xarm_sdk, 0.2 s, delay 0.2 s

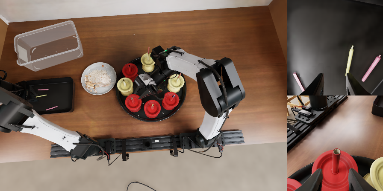R 210 24 129, -47 77 -44, 86 51 -1, 31. L 255 537 45, 0 -17 -99, 98 18 -3, 24. Camera -8 11 812, 29 -1 -96, -7 -100 -1
right.set_servo_cartesian([210.0, 24.1, 128.5, -178.1, -63.8, 119.2])
right.set_gripper_position(287)
left.set_servo_cartesian([255.4, 537.0, 44.9, -178.2, 9.6, 100.8])
left.set_gripper_position(217)

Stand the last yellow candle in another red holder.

right.set_gripper_position(296)
left.set_servo_cartesian([274.9, 547.5, 58.1, -179.5, 8.6, 97.5])
left.set_gripper_position(221)
